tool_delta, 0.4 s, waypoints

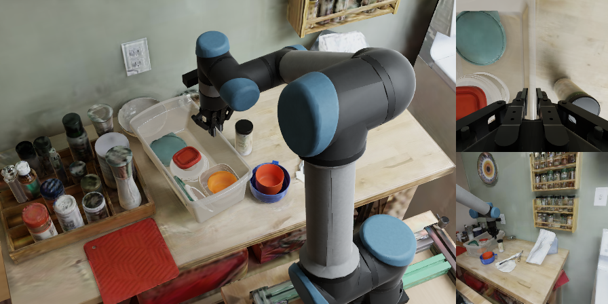R -33 1087 954, 1 100 0, 84 -1 54, 11. Camera 1201, 0 78 63, 100 0 0

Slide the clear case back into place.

R487493500500500504489
